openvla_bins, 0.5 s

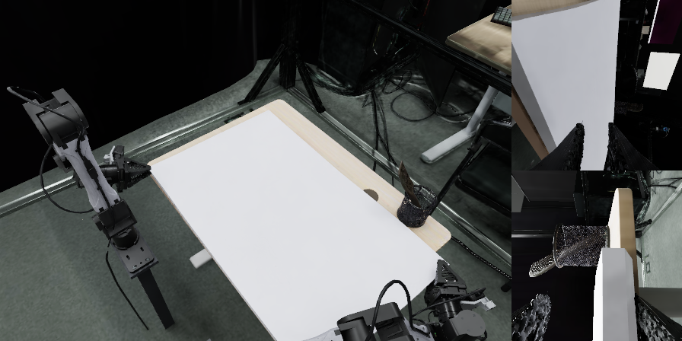R 482 262 998, 7 -76 65, 2 65 76, 61. L -331 0 1147, 87 -11 48, 26 -73 -63, 21. Camera 953, 0 -66 -75

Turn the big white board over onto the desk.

128 123 133 128 129 128 163 128 128 128 128 128 128 55
